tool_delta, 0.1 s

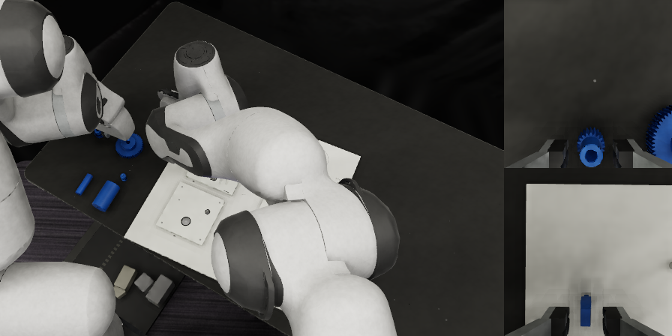R -99 996 578, 0 100 0, 91 0 -41, 25. L -349 1010 606, 0 100 0, 91 0 -42, 33. Camera 1035, 0 89 45, 100 0 0

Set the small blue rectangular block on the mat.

R500500506500500500501 L500500480500500500499
